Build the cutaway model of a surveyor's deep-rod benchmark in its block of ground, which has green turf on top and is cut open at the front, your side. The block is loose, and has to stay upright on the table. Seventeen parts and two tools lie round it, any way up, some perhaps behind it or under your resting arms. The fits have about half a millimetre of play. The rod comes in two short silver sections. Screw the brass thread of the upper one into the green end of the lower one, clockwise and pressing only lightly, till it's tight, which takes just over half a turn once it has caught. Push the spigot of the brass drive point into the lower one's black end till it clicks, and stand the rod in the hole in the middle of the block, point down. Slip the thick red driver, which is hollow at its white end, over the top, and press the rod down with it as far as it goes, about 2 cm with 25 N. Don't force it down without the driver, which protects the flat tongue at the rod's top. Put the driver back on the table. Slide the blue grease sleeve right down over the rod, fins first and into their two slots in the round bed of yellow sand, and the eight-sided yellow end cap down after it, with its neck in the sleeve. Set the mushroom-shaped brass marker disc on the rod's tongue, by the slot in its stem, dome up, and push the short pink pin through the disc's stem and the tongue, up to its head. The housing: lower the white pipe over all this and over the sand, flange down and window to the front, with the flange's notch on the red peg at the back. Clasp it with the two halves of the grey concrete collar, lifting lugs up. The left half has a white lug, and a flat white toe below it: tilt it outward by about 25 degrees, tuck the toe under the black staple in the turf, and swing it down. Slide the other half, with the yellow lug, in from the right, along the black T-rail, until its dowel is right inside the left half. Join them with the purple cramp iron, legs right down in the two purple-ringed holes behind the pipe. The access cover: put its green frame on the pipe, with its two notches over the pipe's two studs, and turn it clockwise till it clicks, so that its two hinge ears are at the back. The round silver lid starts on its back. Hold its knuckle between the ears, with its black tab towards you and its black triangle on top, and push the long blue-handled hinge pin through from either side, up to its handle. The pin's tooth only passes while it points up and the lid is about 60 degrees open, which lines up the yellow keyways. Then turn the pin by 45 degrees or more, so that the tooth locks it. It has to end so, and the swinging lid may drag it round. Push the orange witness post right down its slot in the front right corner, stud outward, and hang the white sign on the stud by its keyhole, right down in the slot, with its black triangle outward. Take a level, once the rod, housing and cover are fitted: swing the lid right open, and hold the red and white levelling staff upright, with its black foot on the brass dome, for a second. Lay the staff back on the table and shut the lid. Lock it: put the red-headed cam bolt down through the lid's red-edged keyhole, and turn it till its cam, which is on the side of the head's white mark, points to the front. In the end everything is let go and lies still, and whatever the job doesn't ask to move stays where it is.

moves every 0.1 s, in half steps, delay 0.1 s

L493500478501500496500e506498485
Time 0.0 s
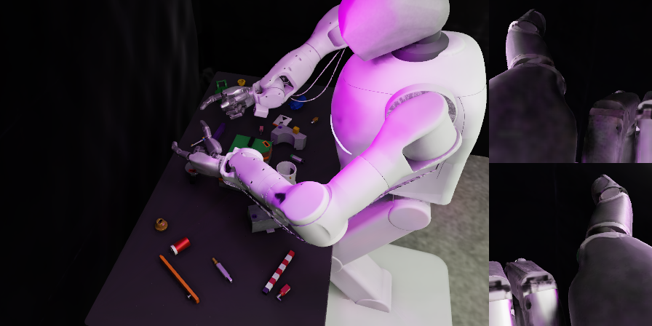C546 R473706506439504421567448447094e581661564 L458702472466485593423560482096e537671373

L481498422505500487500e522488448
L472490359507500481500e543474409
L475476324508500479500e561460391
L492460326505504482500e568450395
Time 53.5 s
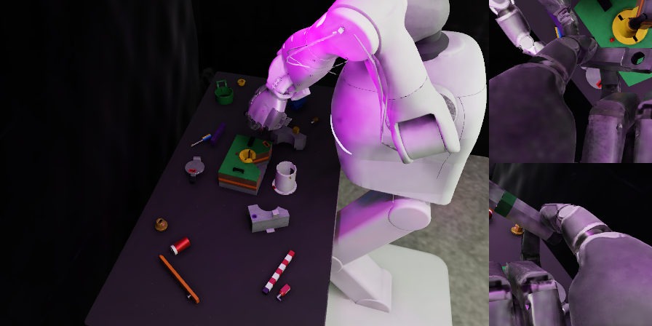C546 R501689481446477419495405530011e600670567 L510687472509584554458552425012e550579410

hold
L500500500500500500519
L500500500500500500519
L500500500500500500514
hold
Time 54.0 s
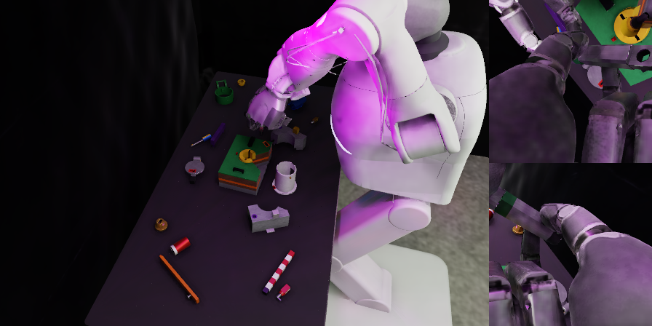C546 R502690480446477419495405530011e600670567 L510687472509584554458552426025e549579410

hold
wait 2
R500498500496502505491 L500500500511496487500
R500498500493502508491 L500500500522494476500
R500500500493502508491 L498498499524492475500
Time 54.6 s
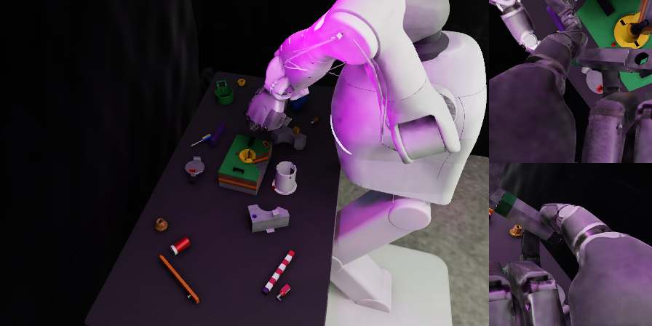C546 R502689481446474420497405532011e600670567 L510687472513580558462558428026e548580407

R500500500493502508491 L498498499524492475500
R501500498492502510491 L498500499525492473500
R500500500492502510491 L498500499525492473500
R500500500491502507491e500500500 L498500499525494473500
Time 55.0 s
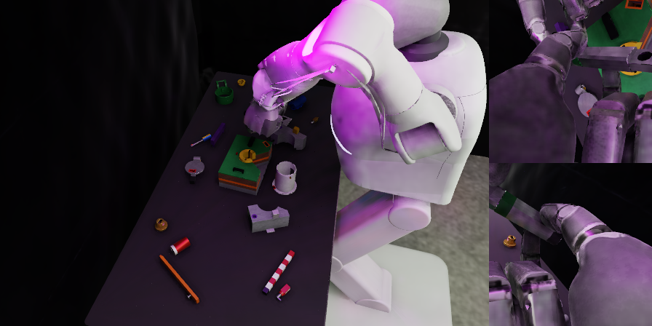C546 R502689481447466422504407537011e602672567 L510687472523564573479577439026e542585396

R500500500491502507491e500500500 L501500498525494473500
R500500500492502510491 L501500498525492473500e487522473
R501500498492502510491 L499500497525492473500e488520481
R501500498490502509491 L498502499524492475500
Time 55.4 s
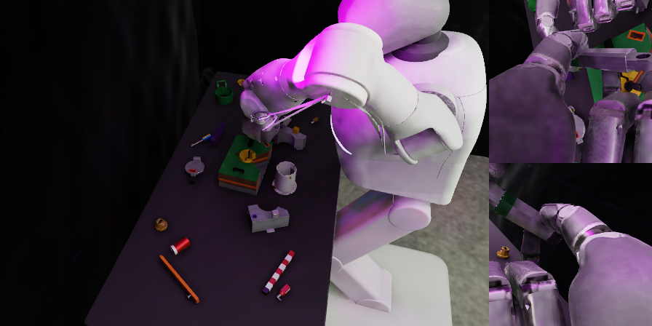C546 R502689481448457426511411544011e603673566 L510687472531541586501590457026e538592387

R501500498491502507491 L498502499525492473500
R501500498493502508491 L499500497525494473500
R500500500492502510491 L501500498525492473500e486526486
R500500500490502509491 L501502498525492473500e486524492
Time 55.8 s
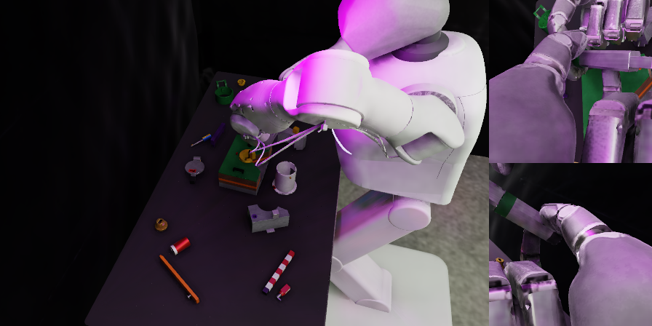C546 R502689481450450429517414548011e603675564 L510687472532521592519594472026e534598382

R501500498491502507491 L498502499524494475500
R501500498493502508491 L499502497524494475500
R500500500492502510491 L500500500525492473500
R500500500490502509491 L500500500525492473495
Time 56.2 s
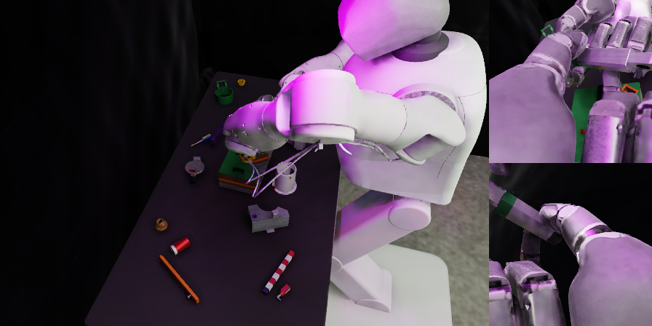C546 R501689481452443433523419553011e603678563 L510687472529497596538592491026e531605379

R501500498490502509491 L501502498525494473495e485534499
R501500498496502505491 L501502498514496486476e492514505
L500502500503500497478
L500498500500500500490
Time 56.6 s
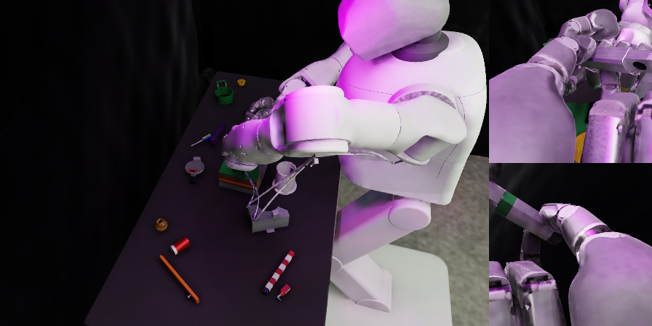C546 R502689480454437437528423557011e603680561 L510688472524481595551586505013e529611378

L500498500500500500490
L500500500500500500490
R500502500503498497491 L500500500491502512490
R500502500507498492491 L500500500481506521490
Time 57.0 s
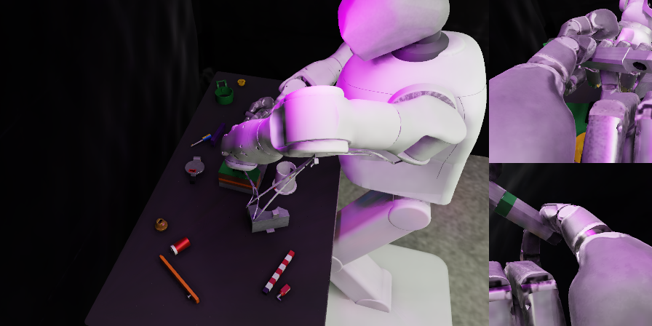C546 R502689480454438436527422557011e603680561 L510688472524483595549587503013e529610379

R500502500508498490491 L497498501476506525490
R502500501508498490491 L497498501476506525491e518444537
R502500501510498491492 L500500500477508526491e520444542
R500502500509496493492 L500500500476506525491
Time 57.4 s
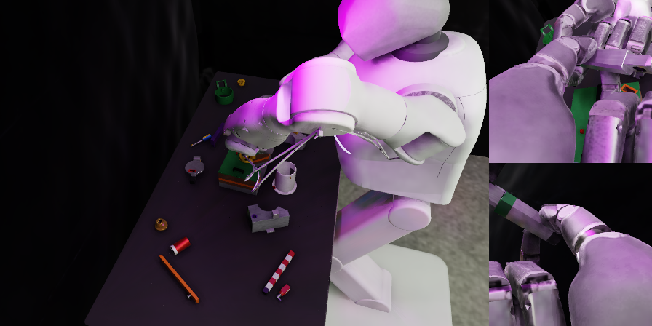C546 R502689481451444433522418552010e604677563 L510687472530503595533593486012e532601384

R500502500507496492492 L498500499476506525491
R501502498508498490492 L498500499475508527491
R501502498510498491492 L498500499475508527491
R502502501510496491492 L499500502477506526491
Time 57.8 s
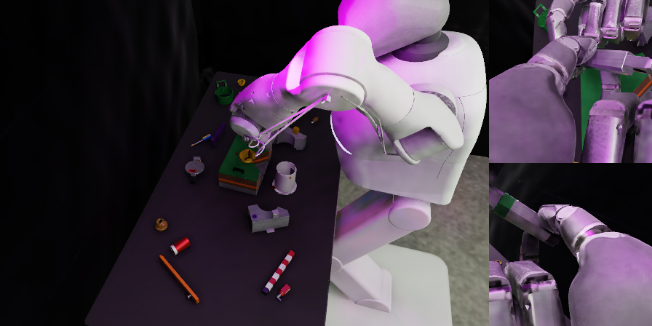C546 R501689481450451429517414548010e603675565 L510688472532526591514594468012e537591391

R502502501508496490493 L499498502477506526491e531460548
R501500498508498490493 L500498500476508525491e533462547
R501502498508498490493 L499498502476508525491
R501502498508496490494 L499498502477508526491
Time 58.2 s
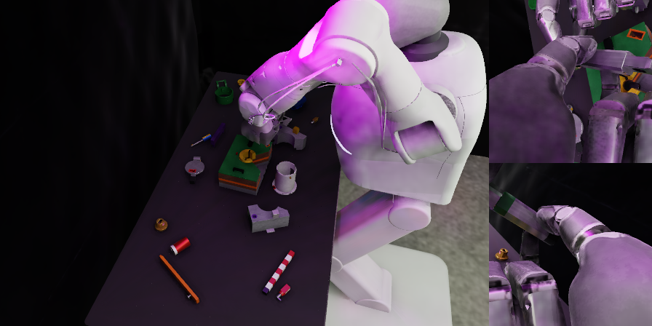C546 R501689481448459425510410543008e602673566 L510688471529548583496587451012e543584400

R503500499510496491494 L499498502477508526491
R503500499510498491495 L501498503477508526491e514488514
R503502499508498490495 L501498503477506526491e507494505
R501502498508496490495 L500498504478506524491
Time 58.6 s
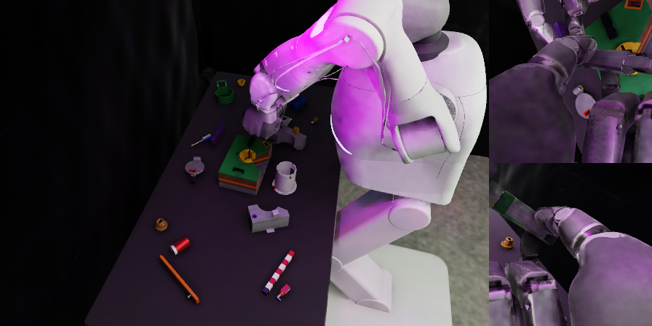C546 R501689481447467422504407537007e601671567 L509688471522567571477574437012e548580406

R501500498504498495496 L500498504488506515491
L501498503e497502497
L501498503e493504491
L500498504
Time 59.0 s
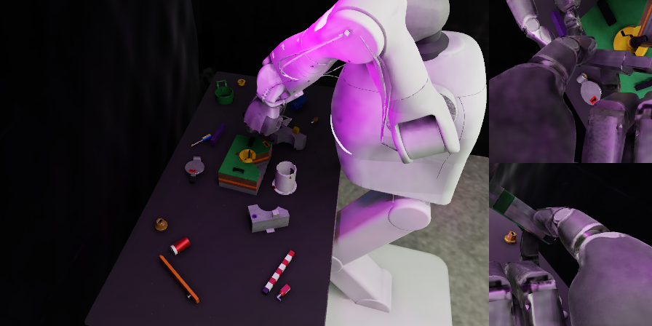C546 R501689481446470421501406535005e601670567 L509688471518574565470567432012e549579408

L500498504
L500498504
L501498503
L501498503
L500498504
L500498504
L500498504
L501498503
L501498503
R503502499497500503497 L500498504504498495491
R503502499492502510497 L500498504511498489491
R503500499493502506514 L501498503507498492491e485512473
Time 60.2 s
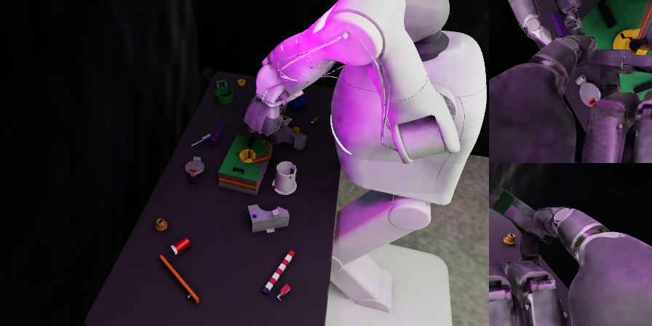C546 R501689481447467422504407537005e601670567 L510688471519572567472569433012e548580406

R503502497498500499513 Le491506484
R501500498501498498509
hold
hold
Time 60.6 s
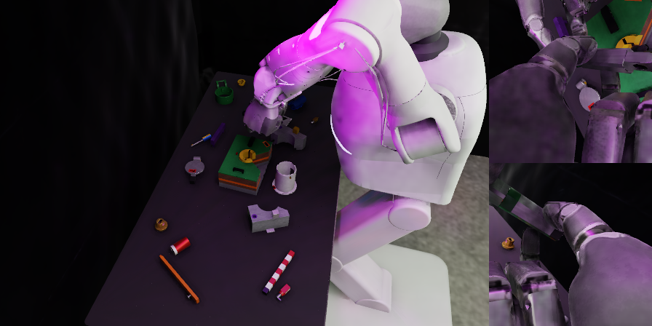C546 R502689481447466423505408538015e602671567 L509687472520570569474571435011e547581404

hold
R500500500500500500513
R500500500500500500513
R500500500500500500507
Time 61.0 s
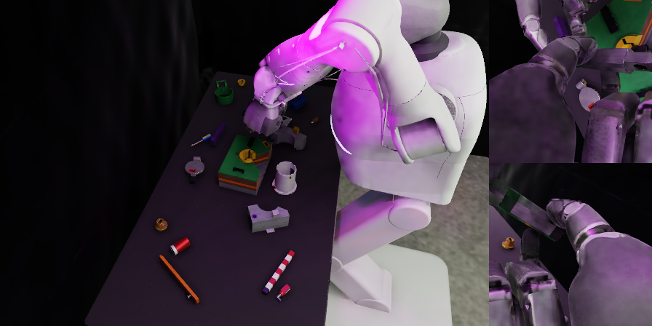C546 R502689481447466423504408538025e602671567 L509687472520570569474571435011e547581404

hold
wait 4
R502502507
R503506514 Le492506486
R502506516 Le490508486
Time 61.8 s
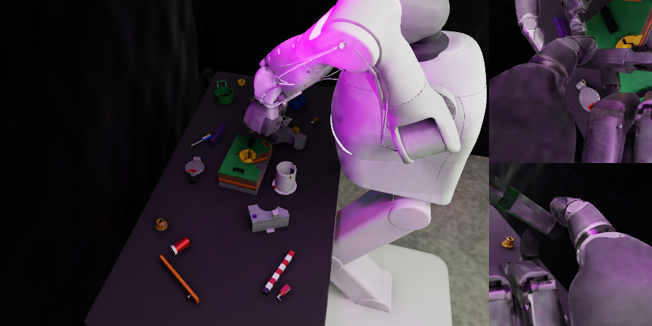C546 R502690482447466423504408538026e602671567 L510687472520570568474571435011e547581403

R501506513
R499504513
R500504511
R501504509
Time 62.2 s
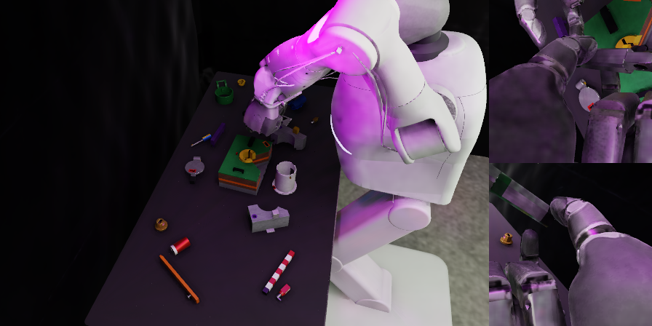C546 R502691484447466423504408538026e603670568 L510687472520570568474571435011e546582402

R501504509
R501502509e499488508
R502502507e497486507
R501502509
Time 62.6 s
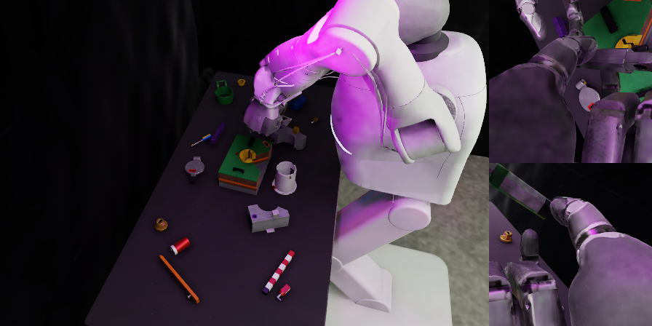C546 R502692486447466422504408538026e604669569 L510687472520570568474571435011e546582402

R502502507
R500502506
R500502506
R502502507
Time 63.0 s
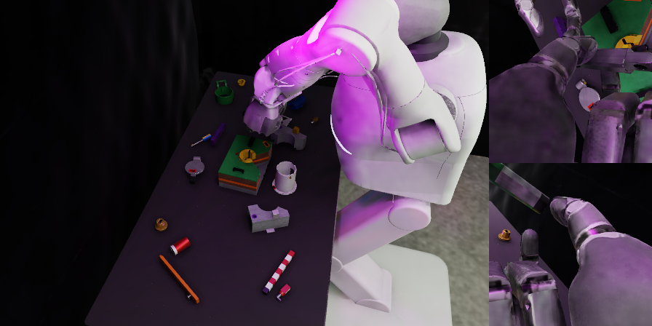C546 R502692488447466423504408538026e604668570 L510687472520570568474571435011e545582402

R502502507 Le495504492
R500502506 Le495504492
R500502506
R502502507
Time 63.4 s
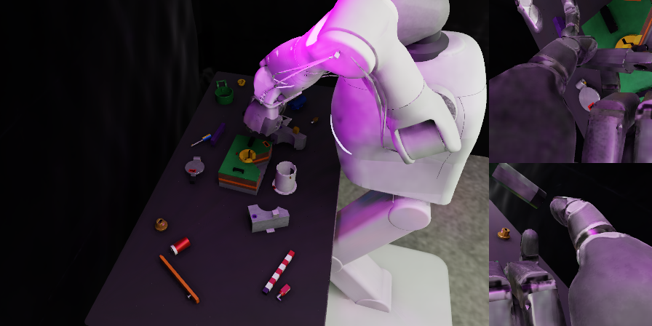C546 R502693489447466423504408538026e604667570 L510687472520570568474571435011e545582401

R500500504
hold
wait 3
R502502501e500500500
R505508504507498503500e501494503
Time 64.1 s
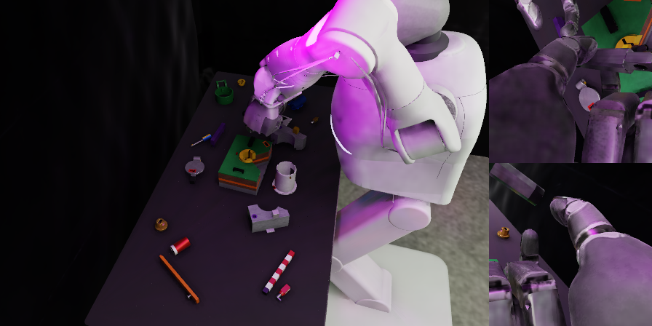C546 R502693490447466423504408538026e605667570 L510687472520570568474571435011e545582401

R507518509516498504500e502488507
R510526514521498506500e503482510
R511534521528496506500e504478512
R515538529533496508500e506472513
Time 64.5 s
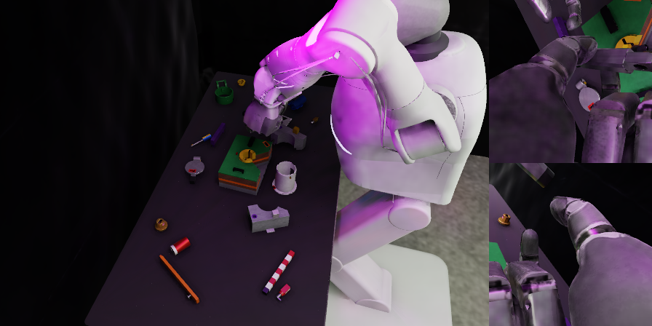C546 R504698492450474418507404526026e605664572 L510687472520570568474571435011e545582401

R519544539540496509500e509466516
R521546551543494510500e511462517
R524548561547494511500e515460516
R527550570549494512500e520458516
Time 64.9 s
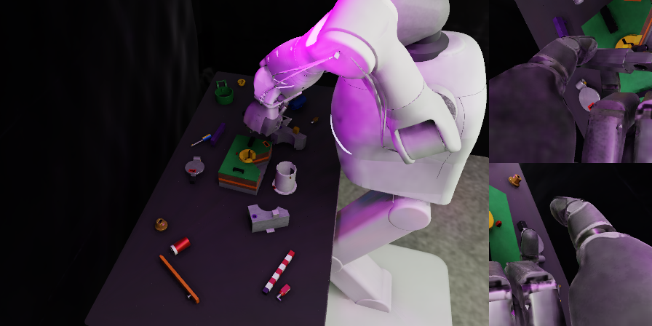C546 R509708501455497411513401496026e607656575 L510687472520570568474571435011e545582401

R530548580551492513500e522456515
R534544590553492514500e527454513
R538540598553492512500e534454511
R543536602553492512500e538456508
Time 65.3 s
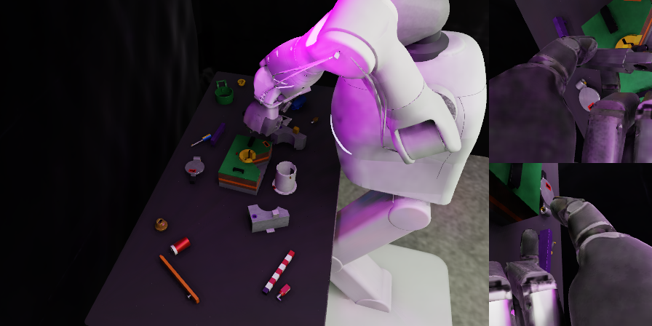C546 R516718519459528413524411461026e613647578 L510687472520570568474571435011e545582401

R548532604553490512500e543458506
R553526604551490511500e549462501
R558522599550490510500e552466498
R563520593546488509500e555470495
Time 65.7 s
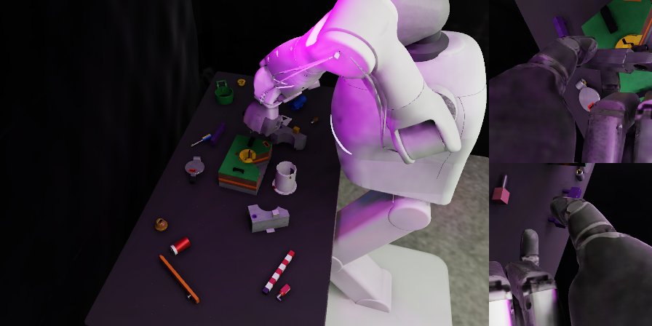C546 R527725541462557427535436432026e622639579 L510687472520570568474571435011e545582401

R567516583542488507500e557474492
R571516572540488507500e558480488
R572516559536488507500e561490485
R568514545531486508500e563498481
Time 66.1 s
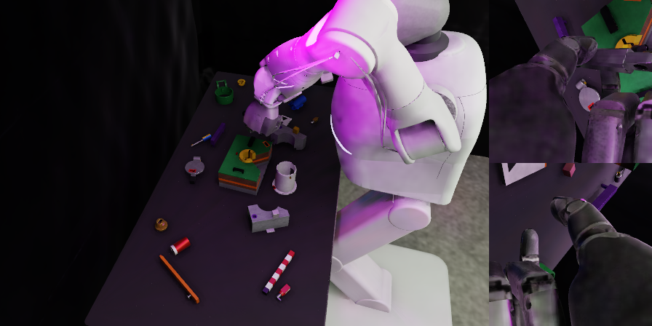C546 R542729557465575444545462420026e634634577 L510687472520570568474571435011e545582401

R566514529529486507500e559502480
R563516515525486507500e556506476
R559518501519486505500e552512475
R553520490517486506500e549516474
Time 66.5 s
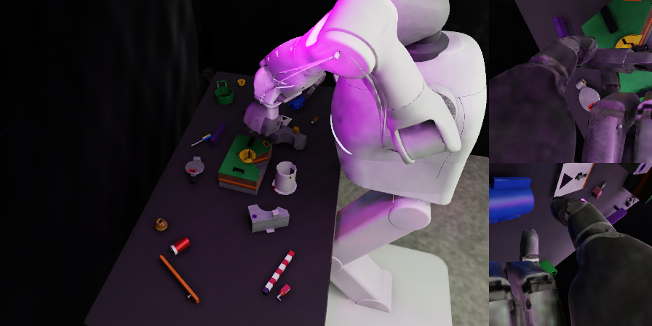C546 R557733563467584457556481419026e646634572 L510687472520570568474571435011e545582401

R546520479514486508500e544518474
R539518470512486507500e540520474
R532516465510486508500e535522475
R525514462506488507500e531524475
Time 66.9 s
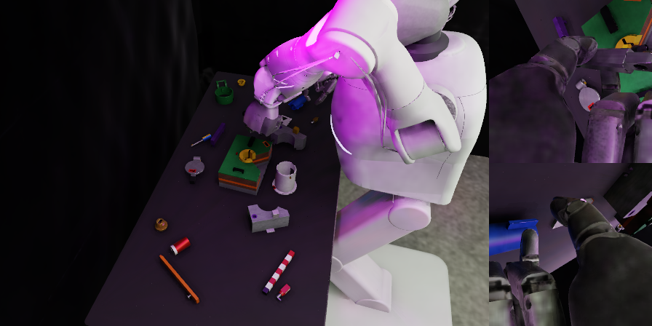C546 R566737558467587462565492425026e656638567 L510687472520570568474571435011e545582401

R519514460504488506500e528524478
R515512461504488506500e522522481
R511508466504490506500e517518483
R507506471502494505500e513514488
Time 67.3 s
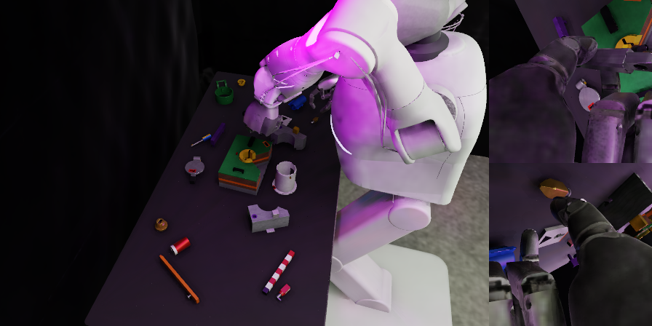C546 R571740550467587463572498431026e661643562 L510687472520570568474571435011e545582401

R504504478500496504500e508512490
R502502488e505506493
R500500496e501502498
hold
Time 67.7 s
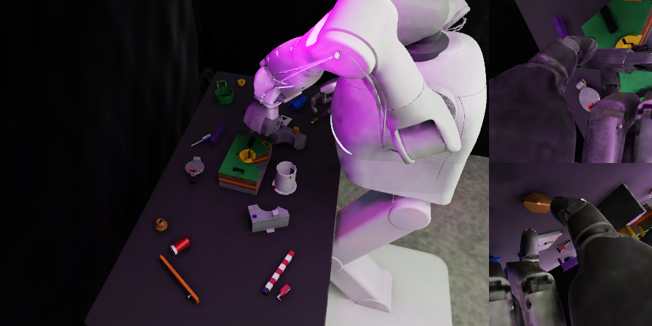C546 R571741546466586462574500432026e663645561 L510687472520570568474571435011e545582401

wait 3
R494508493
R487516489
R486514491e459498534
R488512493e451490539
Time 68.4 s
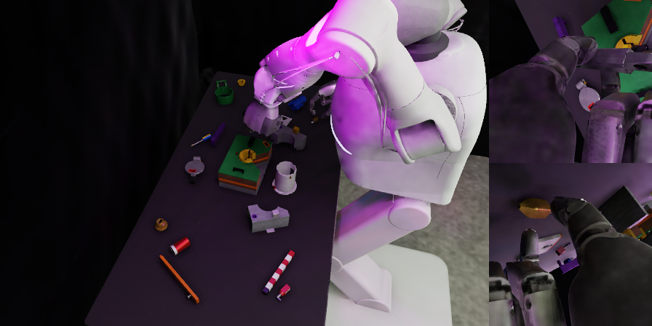C546 R570743544466586462574500432026e661647562 L510687472520570568474571435011e545582401

R490514492
R494508498
R494508498e465494523
R491512495e458496525
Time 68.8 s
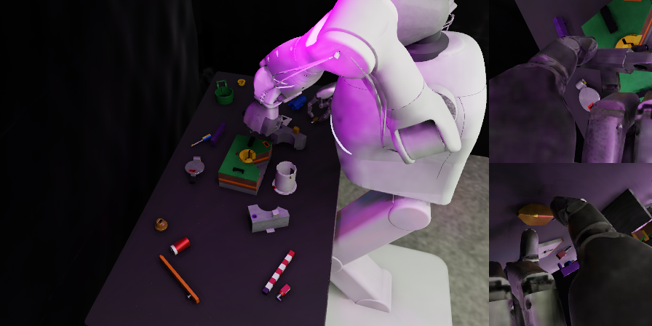C546 R568746543466586462574500432026e654647567 L510687472520570568474571435011e545582401

R493510495
R496506499499500502490
R500506500500500500490
R500504500500500500493e484496509
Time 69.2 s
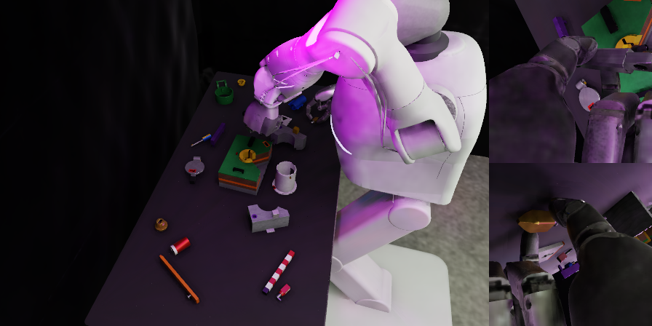C546 R567747542465586462574500433018e649647569 L510687472520570568474571435011e545582401

Re483494511
R500502500500500500484
R499502502500500500485
R502500501501500498490
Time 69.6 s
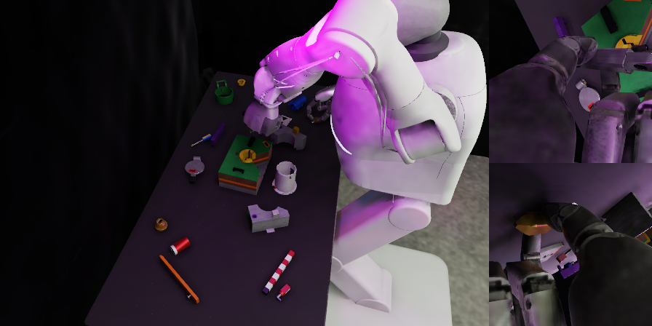C546 R567748542465586462574500433012e648647570 L510687472520570568474571435011e545582401

R502500501501500498490
R500502500500500500490
R500490500
R502476501
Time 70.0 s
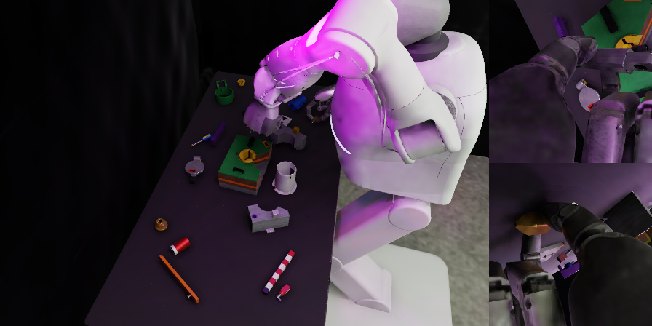C546 R567747542465586462574500433012e648646571 L510687472520570568474571435011e545582401

R500470500
R501472498
R500482500e518492492
R500496500e518502492
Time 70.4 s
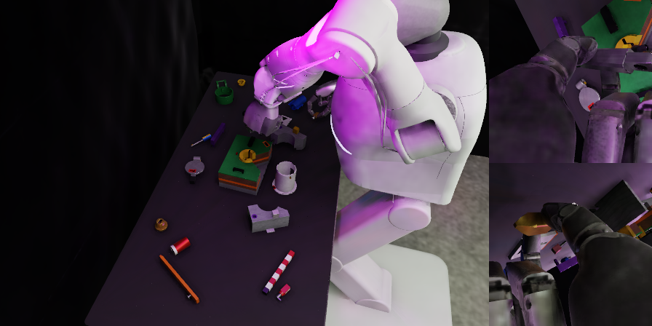C546 R567742543466586462574500433012e646640572 L510687472520570568474571435011e545582401

hold
hold
hold
hold
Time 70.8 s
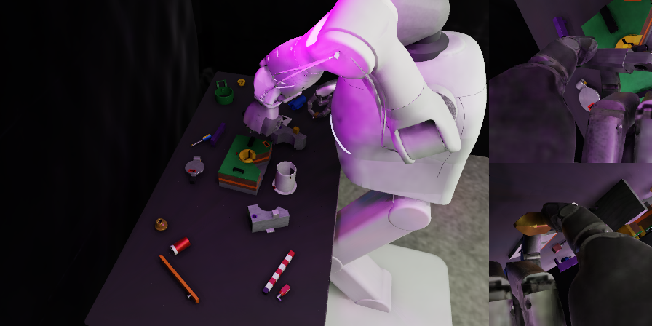C546 R567742543465586462574500432012e648640571 L510687472520570568474571435011e545582401

L499500502500502500492e500500500
L499498504501504503492e499500497
L502498507503508503492e499502497
L502498511502512505492e496504499
L503496514502516507492e494504498
